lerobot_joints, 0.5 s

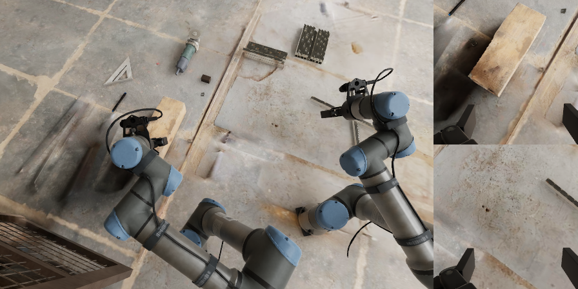R joints -72 -55 -113 -77 82 14, 375 -360 417, 44 -1 -90, 2 -100 2, 88. L joints -46 -54 -110 -84 71 40, 375 368 429, 46 0 -89, 1 -100 0, 88. Camera -8 183 1269, 36 -7 -93, -19 -98 0
{"right_j1.pos": -71.7, "right_j2.pos": -54.8, "right_j3.pos": -112.5, "right_j4.pos": -77.5, "right_j5.pos": 81.9, "right_j6.pos": 14.0, "right_grip.pos": 100, "left_j1.pos": -45.8, "left_j2.pos": -54.4, "left_j3.pos": -110.3, "left_j4.pos": -84.4, "left_j5.pos": 71.3, "left_j6.pos": 39.9, "left_grip.pos": 100}

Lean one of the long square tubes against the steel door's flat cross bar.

{"right_j1.pos": -76.3, "right_j2.pos": -62.0, "right_j3.pos": -108.2, "right_j4.pos": -77.8, "right_j5.pos": 83.4, "right_j6.pos": 3.3, "right_grip.pos": 100, "left_j1.pos": -45.8, "left_j2.pos": -54.4, "left_j3.pos": -110.3, "left_j4.pos": -84.4, "left_j5.pos": 71.3, "left_j6.pos": 39.9, "left_grip.pos": 100}
